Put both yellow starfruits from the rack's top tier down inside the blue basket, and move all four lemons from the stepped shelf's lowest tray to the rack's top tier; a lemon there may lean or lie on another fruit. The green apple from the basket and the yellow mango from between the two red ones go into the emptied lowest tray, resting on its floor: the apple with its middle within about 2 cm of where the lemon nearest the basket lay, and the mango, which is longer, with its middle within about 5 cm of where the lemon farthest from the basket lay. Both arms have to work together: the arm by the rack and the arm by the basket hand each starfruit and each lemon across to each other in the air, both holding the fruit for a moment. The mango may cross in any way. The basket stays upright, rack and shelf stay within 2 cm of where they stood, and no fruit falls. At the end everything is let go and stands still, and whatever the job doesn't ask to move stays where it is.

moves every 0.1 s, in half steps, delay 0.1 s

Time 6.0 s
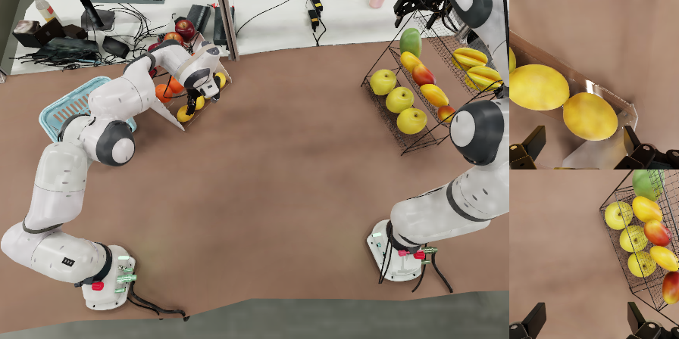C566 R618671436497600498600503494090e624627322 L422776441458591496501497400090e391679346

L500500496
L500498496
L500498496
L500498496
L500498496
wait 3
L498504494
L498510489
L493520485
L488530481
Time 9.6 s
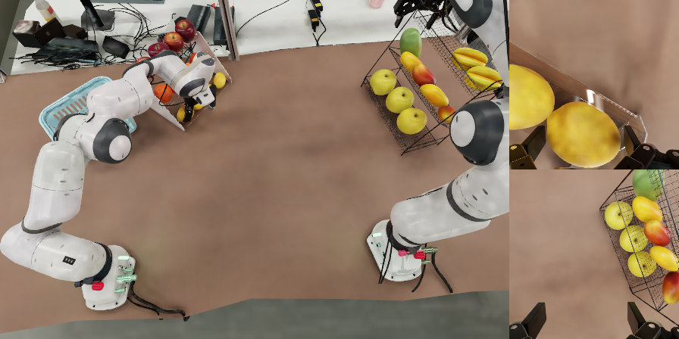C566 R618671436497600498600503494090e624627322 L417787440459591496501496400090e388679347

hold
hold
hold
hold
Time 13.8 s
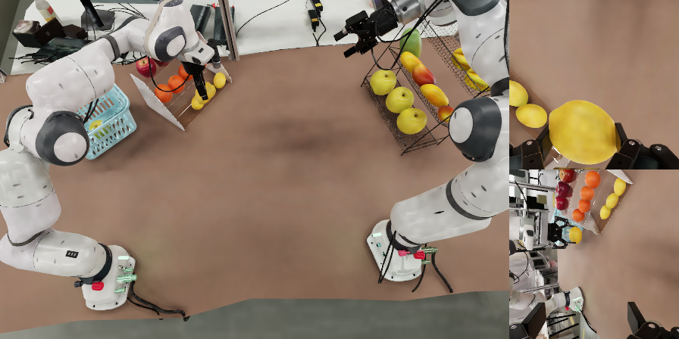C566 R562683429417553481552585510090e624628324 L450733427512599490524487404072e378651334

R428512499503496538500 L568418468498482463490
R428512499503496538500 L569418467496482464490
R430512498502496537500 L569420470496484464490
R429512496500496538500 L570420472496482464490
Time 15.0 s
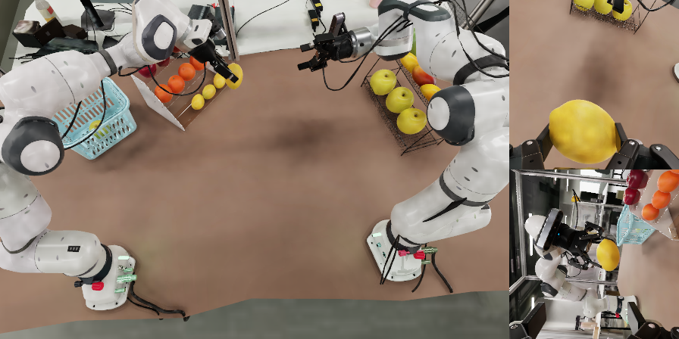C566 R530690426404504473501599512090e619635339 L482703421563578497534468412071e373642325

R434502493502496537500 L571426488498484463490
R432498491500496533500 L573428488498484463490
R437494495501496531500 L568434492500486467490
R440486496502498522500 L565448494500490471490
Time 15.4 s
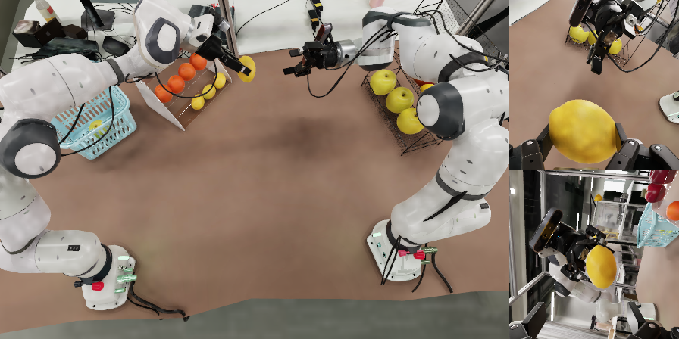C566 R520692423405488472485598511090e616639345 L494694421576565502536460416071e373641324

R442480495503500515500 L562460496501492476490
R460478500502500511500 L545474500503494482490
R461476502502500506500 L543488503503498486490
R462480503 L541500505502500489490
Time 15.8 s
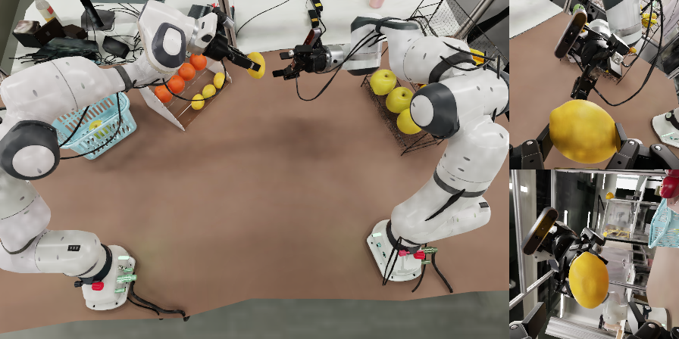C566 R513691421406482470478597510090e614640347 L500689420581558505537457418071e374641323

R468484506 L538500504502500492490
R467488504 L532496506502502492490
R468488506 L525490505503502493490
R471488507 L520484509503502493490
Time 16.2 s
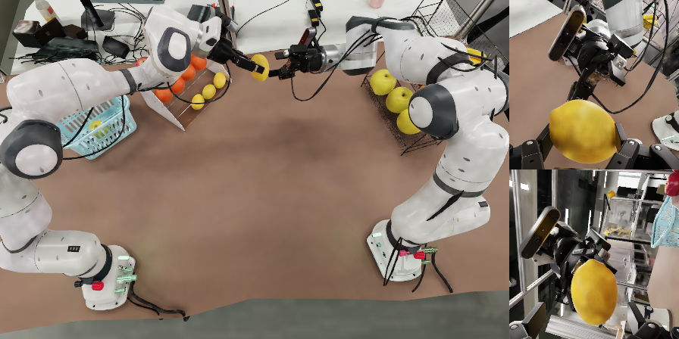C566 R508690419407482469478597511090e613640347 L503692419582558505537456418071e375642324

R474488507 L518482510503502493490
R474488507 L516482511503502493490
R477488508 L516482511503502493490
R475488506 L515484509503500493490
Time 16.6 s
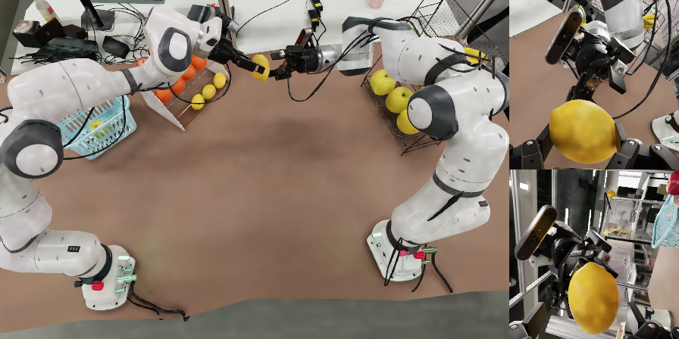C566 R505690419407482469478597511090e612640346 L504691419582557505536456418071e375642325

R479488509 L512488507
R485488510 L508494505
R489490512
R491490513
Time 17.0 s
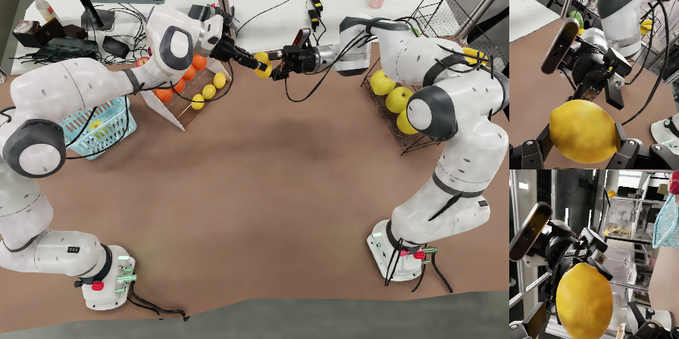C566 R503689418407482469477597511090e611640346 L506690420583555506535456417071e376643325

R491490513
R493490512
R494492509
R494496506
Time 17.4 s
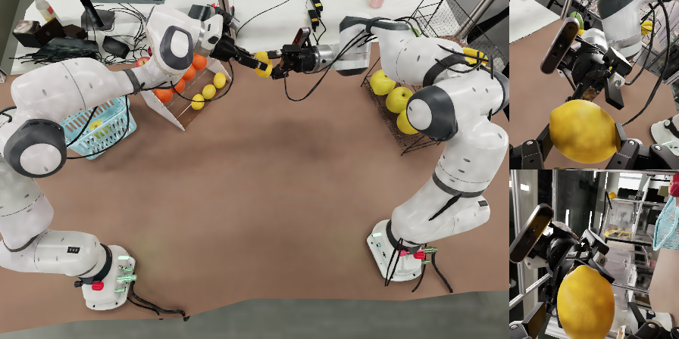C566 R503688419406481470477597511090e611640346 L506690420583555506535456417071e376643325

R498498504
hold
hold
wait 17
R500500500500500500460
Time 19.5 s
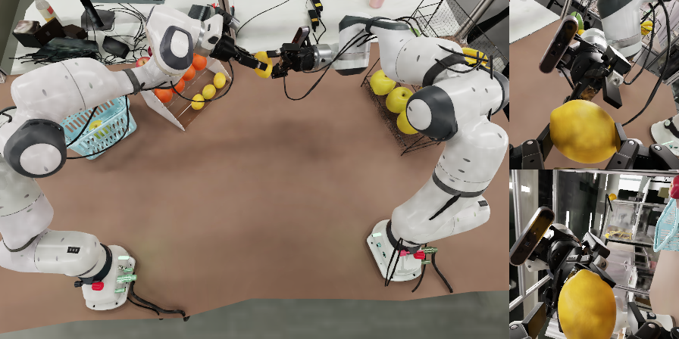C566 R502688420406481471477597511090e611641346 L506689420583555506535456417071e376643325

R500500500500500500460
R500500500500500500460
R500500500500500500460
R500500500500500500460
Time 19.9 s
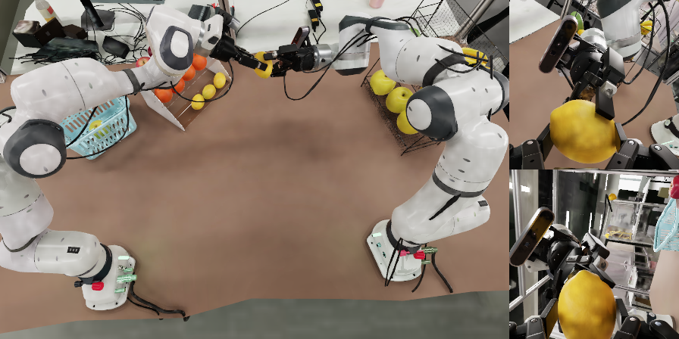C566 R502688420406481471477597511063e611641346 L506689420583555506535456417071e376643325

R501498497501500502460
R501498497501500502460
R501498497501500502460
hold
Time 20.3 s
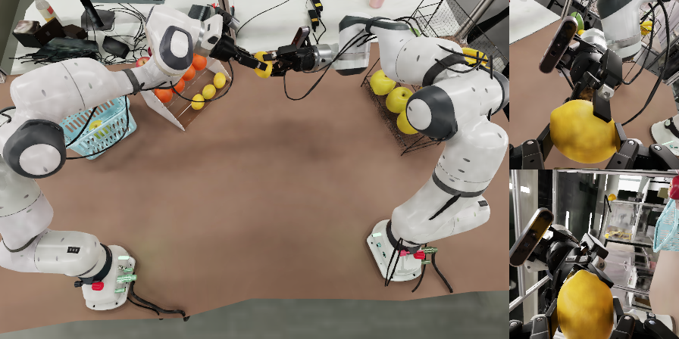C566 R502688420406481471477597511059e611641346 L506689420583555506535456417071e376642325

hold
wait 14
L500502500500500500520
L500502500500500500520
L500502500500500500520
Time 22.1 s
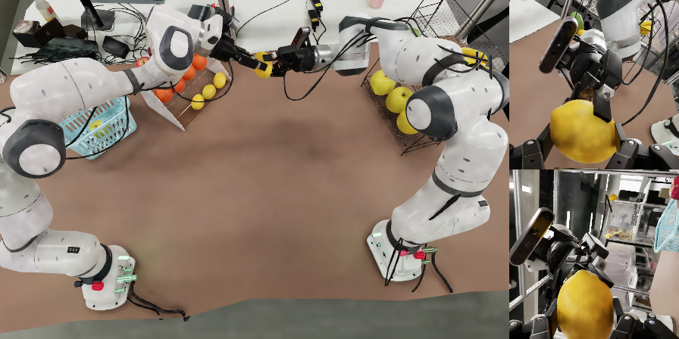C566 R502688420406480471476596511059e611641347 L506689420583555506535456417074e376642325

L498500501500500500513
R501506502 L500494504
R501506502 L500490504
R499506503 L502490503
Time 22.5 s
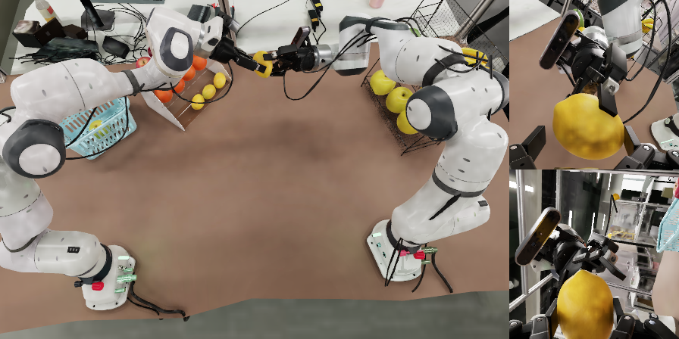C566 R502687419407479470475596511059e611641346 L505691420583555506535456418090e376642325

R499506503 L502490503
R499506503 L502490503
R499506503 L502490503
R501506502 L502494503
R500506500 L502496503
R511506502 L493494500
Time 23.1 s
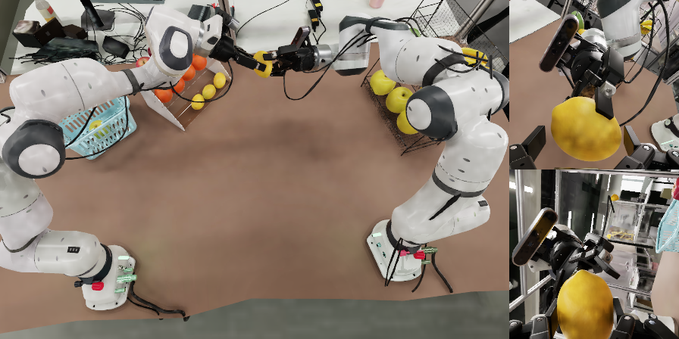C566 R502688420406480471476596511059e611641346 L505689420583555506535456417090e376642325

R521508503 L483490499
R549510514503498493490 L463490502499496503480
R575512521507498488490 L446492504498494504480
R570508517508496490490 L451498498498494504481
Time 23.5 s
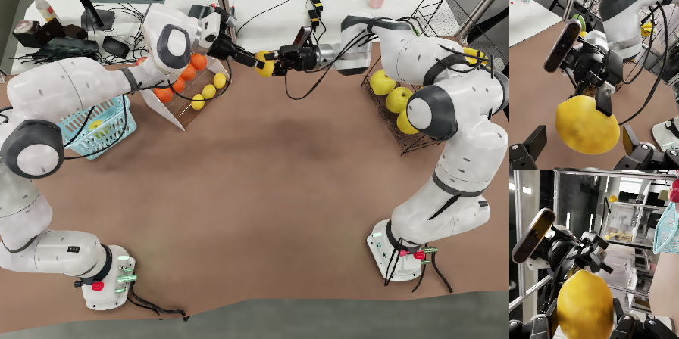C566 R505689421406482472478597512059e612641346 L503688422583555508536457418083e375642324

R578500519515494486490 L448524497497488509492
R580496517520492480490 L451548501495480515500
R572494516521492477490 L454556503495478515500
R578490519524490475490 L448568512496472517500
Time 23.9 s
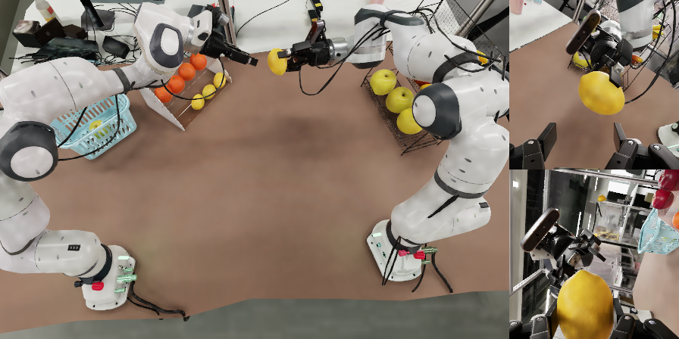C566 R516691426405492471486597520059e615639345 L497689424581557512542457420070e373639322

R582490521527490471490 L443576518497470518500
R590494525527490468490 L438584521497468521500
R594494528527490468490 L436586522497466521500
R596496531526490467490 L436586522497466521500
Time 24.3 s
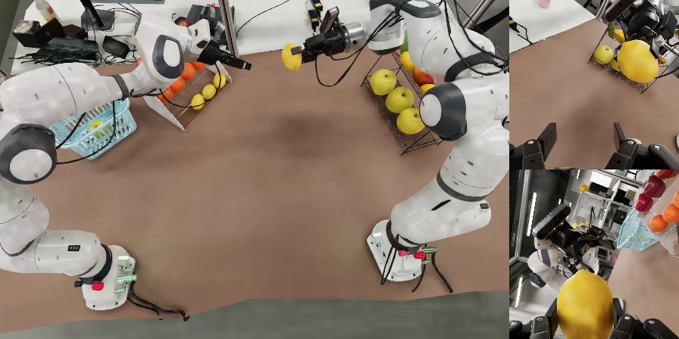C566 R529690430405510470499594534059e618637343 L490698428576562522555459427070e373638320

R595496529526488467490 L436584522497466521500
R595498529526488467490 L435584521497468521500
R595498529526488467490 L434584519499468520500
R584498524523488469490 L440574515499472517500
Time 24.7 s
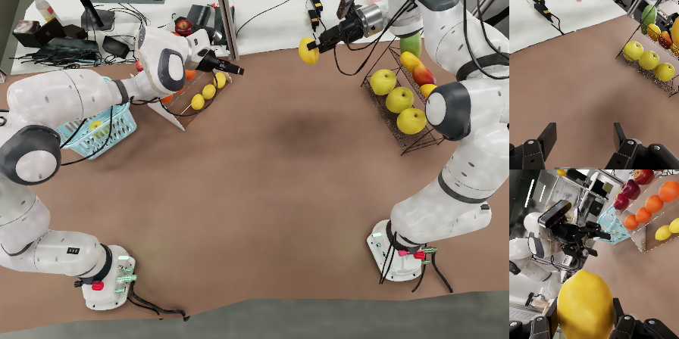C566 R543689435409530471514587547059e620636341 L482710433566568532569463438070e375638320

R584498524523486469490 L439574513499474517500
R587498525523486469490 L438574514498474516500
R581500522520486473490 L441568512498476516500
R587500525522486472490 L441572512498474516500
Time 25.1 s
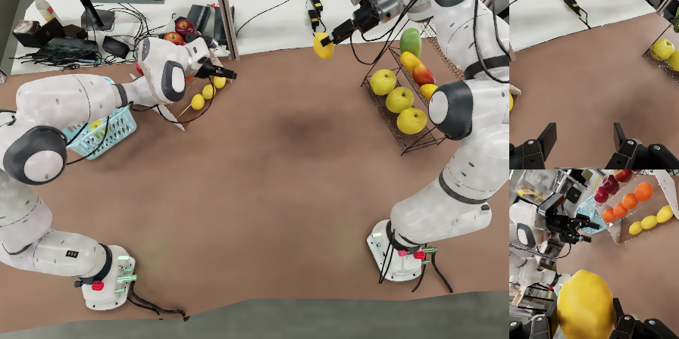C566 R555688439416548473526577558059e622635341 L473720437556572540579467448070e377639320

R592502524524484470490 L441576512498474516500
R586502523520486473490 L447570510499476513500
R589500524520484473490 L445574511499476513500
R592500524521484470490 L442578513499476513500
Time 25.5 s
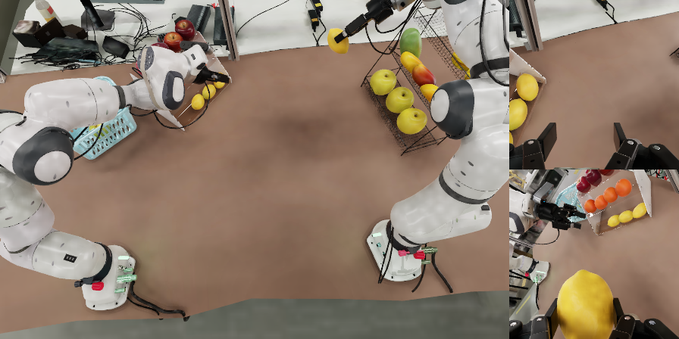C566 R567688443425562477534566567059e623635341 L465729440546576545586472458070e379639320

R592502524521484470490 L443580515500476514500
R594502528521484470490 L443584515498474516500
R597502528518484469490 L443586515498472516500
R594502528517484470490 L448582515499474513500
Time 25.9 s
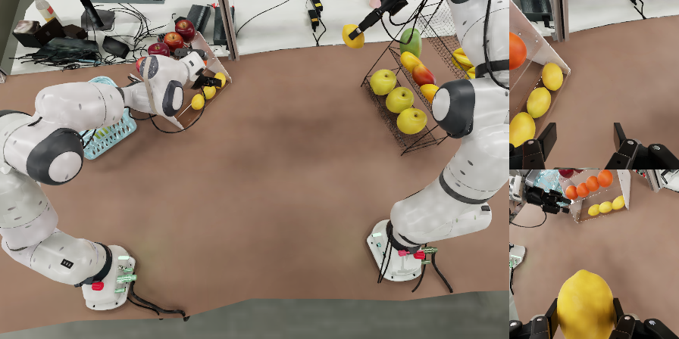C566 R580687447436575482540552576059e624635341 L455740442535579549593478469070e383641320

R595502529517484470490 L445582514500474514500
R597504533517484470490 L441582516500472514500
R598506534516484469490 L439584516501472516500
R600506538516484469490 L439582516501472516500
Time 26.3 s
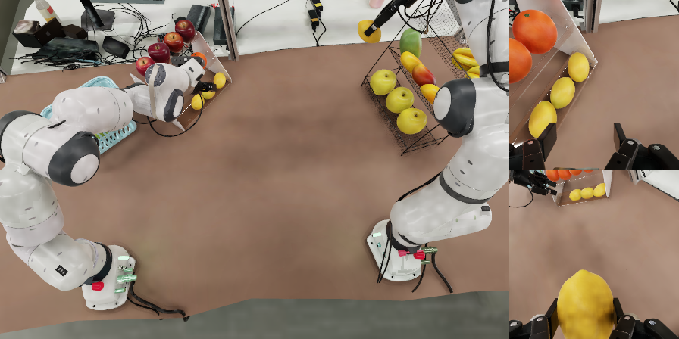C566 R594685451448585488543538582059e625635341 L447750445523582552597483483070e389644321

R601506539516484469490 L440582515499470517500
R601504542516484469490 L440582517499470517500
R602504544516484469490 L449580521501474516500
R601504547516484469490 L459578524501478516500
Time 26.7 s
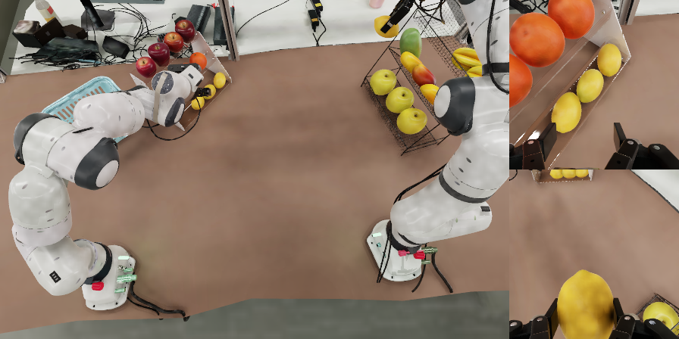C566 R608684455462592494544524587059e626636342 L437761446510584553599490498070e397648321

R600504548514486470490 L466574529501480513500
R601504549514486470490 L480562532502488511500
R601504549512486471490 L491552530501492509500
R601504549512486471490 L498542530502496506500
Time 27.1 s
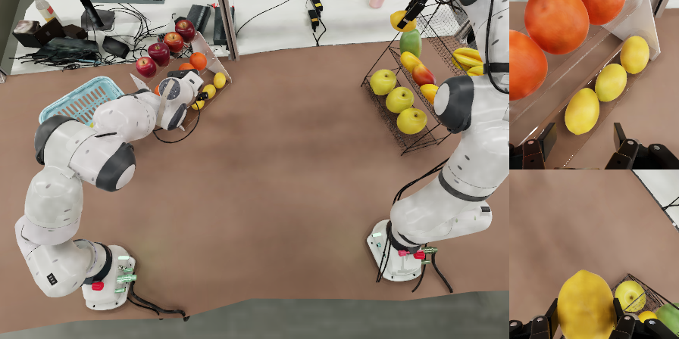C566 R623683459475597500542511590059e627637344 L432771448501585553600494506070e403654323

R602504551511486469490 L499530524
R602504551509486470490 L500520519
R602502551509486470490 L497514514
R600502552509486470490 L496510512
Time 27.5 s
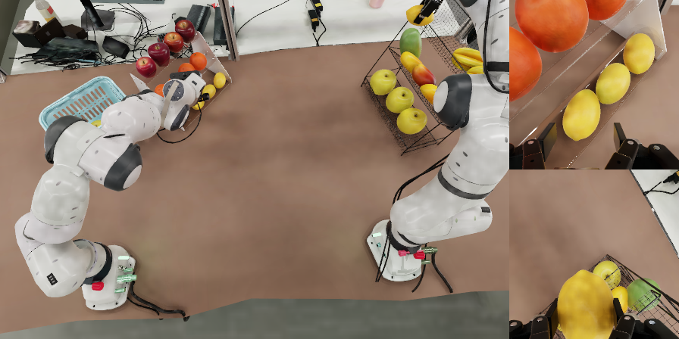C566 R637682464488599505539500592059e628639346 L432774450500584554600496507070e405658324

R600502552508486471490 L495508510
R593504549507488474490 L495508510
R571506540504490481490 L495510508
R563512538503490482490 L499508506
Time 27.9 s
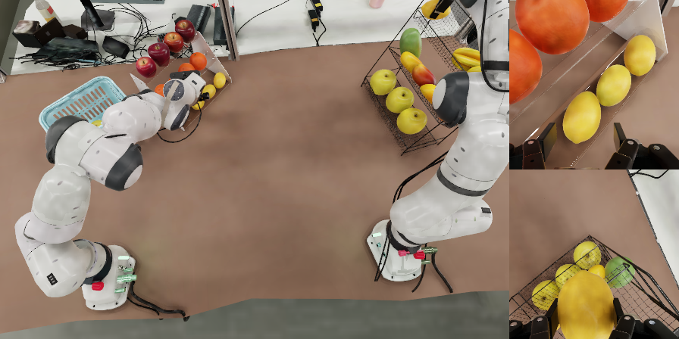C566 R650681469500599510534491593059e629641349 L432774451499584554600496508070e406659325

R553516535502492484490 L499506503
R550518534502492484490
R544518531500492486490
R539518527501492487490
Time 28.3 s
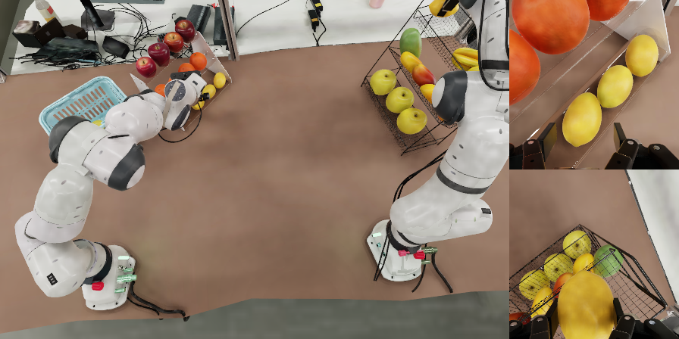C566 R657681472505599512532487594059e630642351 L432776452499584554600496508070e406660325

R531514523500494488490 L500498496
R522518519499494491490 L500498496
R517524515497494492490 L500498496
R514528515498494494490 L500498496
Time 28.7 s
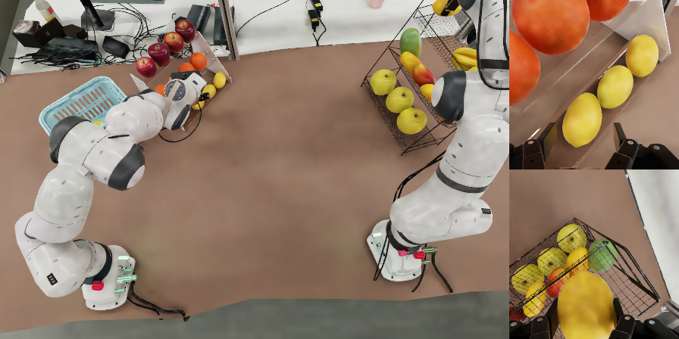C566 R660682474508599513531485594059e630643351 L432776452498584554600497508070e406660325

R513532513498496494490 L501498497
R511532510497496495490 L501496497
R509528506497496495490 L501496497
R506522506497496495490 L501496497
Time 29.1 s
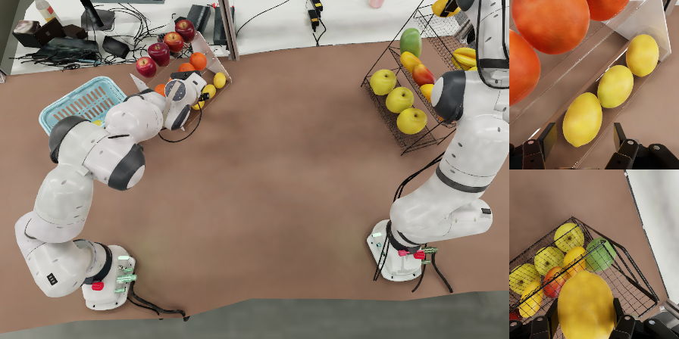C566 R661684475509599514530484594059e630643352 L432776452498584554600497508070e406660325

R506518506497496495490 L501496497
R505516504497496495490 L501498497
R505516504497496495490 L501498497
R505516504497496495490 L501498497
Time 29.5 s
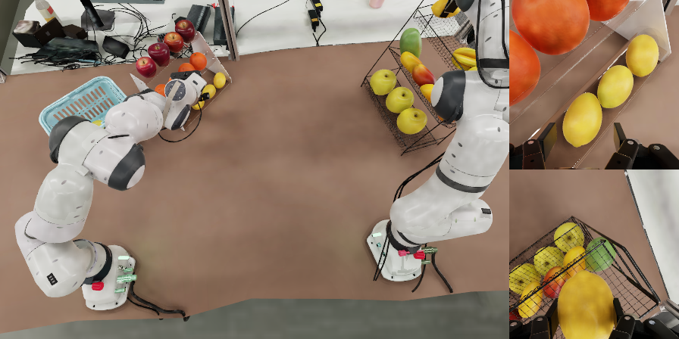C566 R661685475509599514530484594059e630643352 L432776452498584554600497508070e406660325

R503514505498496497490 L501498497
R500510504
R502506503
hold
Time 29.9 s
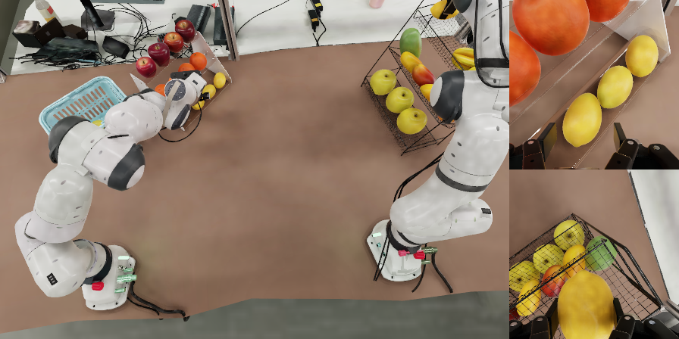C566 R662687476510599513529485595059e630644352 L432775452498584554600497508070e406660325

hold
R502496499
hold
R497496499
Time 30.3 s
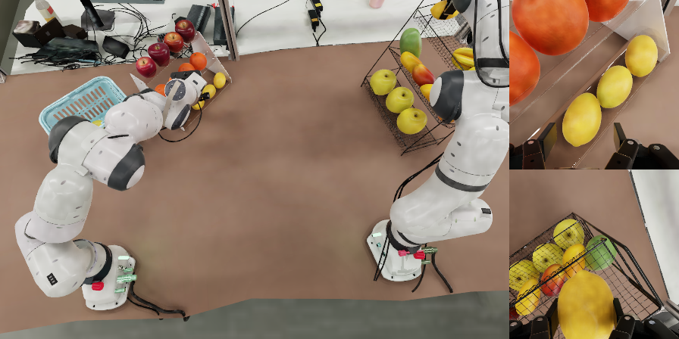C566 R662687476510599513528485595059e630644353 L432775452498584554600497508070e406660325

R497496499
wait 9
R499508498 L498504504
R499516498 L496512505
R499530498 L496524512
R500542500 L495534518
R500550500 L496544527
R496548498 L496548531
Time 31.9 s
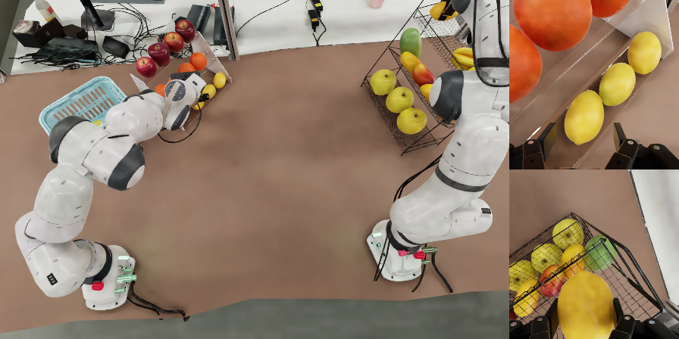C566 R662689477511599513528485595059e630644353 L431777451498585553600497508070e406660325

R497536495 L503542534
R496528493 L506538539
R495522492 L509532540505502497500
R496520491 L510532541505502497500
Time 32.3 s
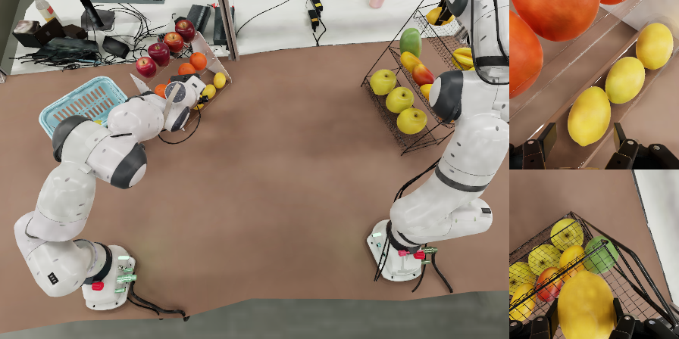C566 R662695477510599513528485595059e630644352 L429781451497585552600498509070e406662327

R496516491 L508526538505502497500
R497518492 L508526538505502497500
R497520492 L508526538505502497500
R496518493 L508522535505504497500
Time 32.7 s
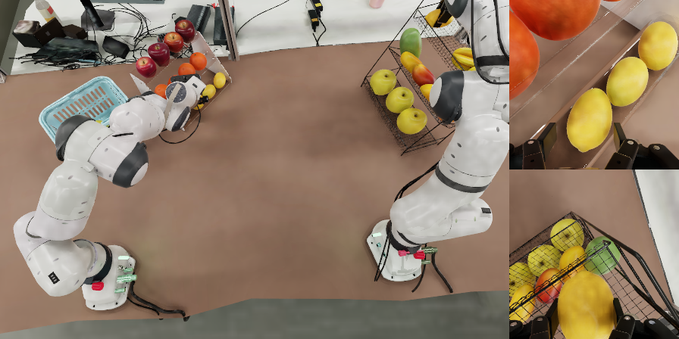C566 R662696477510599513528485595059e630643352 L429783453497585552600498509070e406664329

R496518493 L509520532505504497500
R496514493 L509518530505504497500
R497510492 L509516530506504498500
R498508494 L509514530506504498500
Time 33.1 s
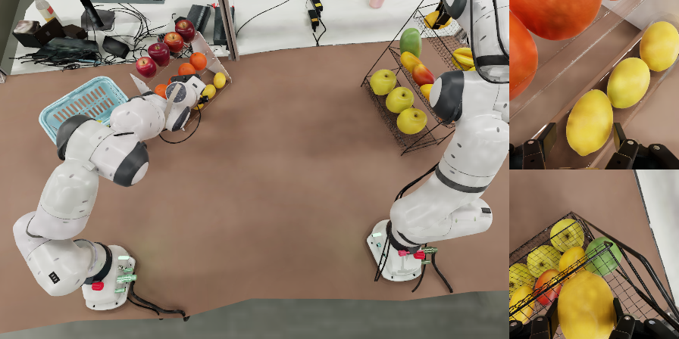C566 R662698477510599513528485595059e629643352 L429784454497585552600498509070e406665330

R498506494 L509514525
R498506494 L505512518
R498506494 L502506511
R498506494 L500500504
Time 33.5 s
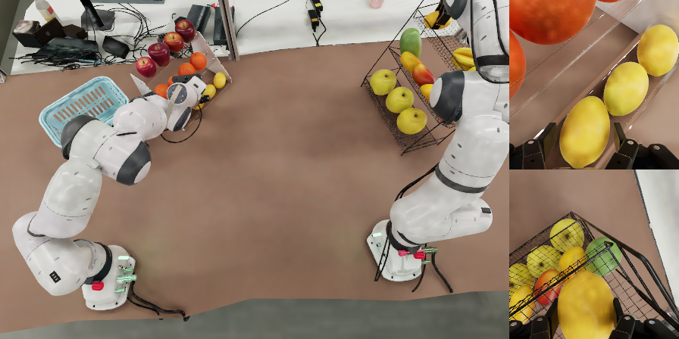C566 R662698477510599513528485595059e629643351 L430786457498584554600497508070e406668332

R498506494 L502496499
R498506494 L501494497
R498506497 L500494496
R498506497 L500496496
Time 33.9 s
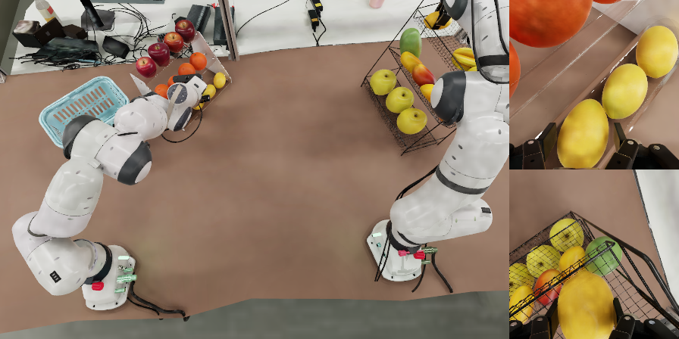C566 R662698477510599514528484595059e629642350 L430786458499584554600497507070e406669332

R499506498 L498496494
R497506499 L498496494
R497506499498500501515 L498496494497498499460
R497506499498500501515 L498496494497500499460
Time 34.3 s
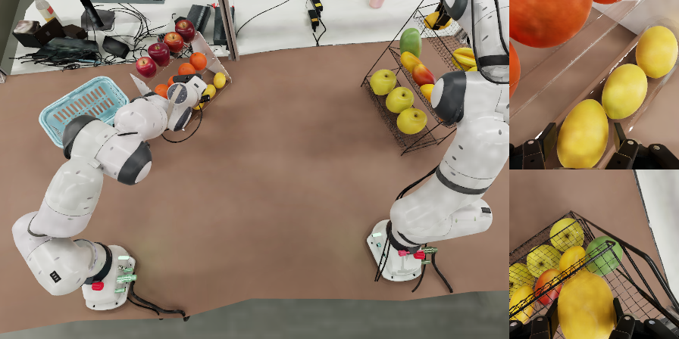C566 R662698476511598514528484595059e629642350 L430786458499584554600497507069e406669332

R497506499498500501515 L498496494498500501460
R500502500498500501509 L498496494498500501460
R503492505 L498498494497500499460
R504486507 L498500494498498501460
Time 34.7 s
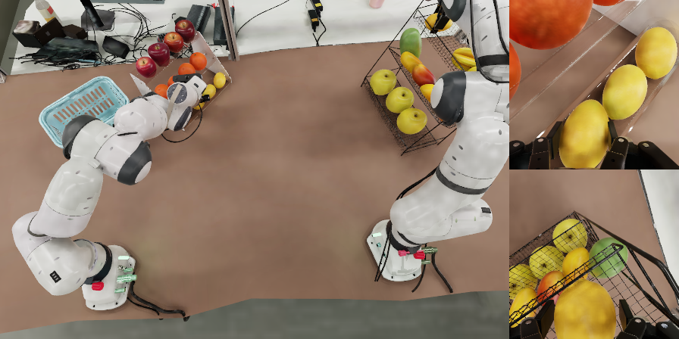C566 R661701475510599512528486595074e629642350 L430786458499584555600497507056e406669332

R504486507 L498500494498498501460
R504488507 L498502494
R503492505 L498500494
R502496503 L498500494
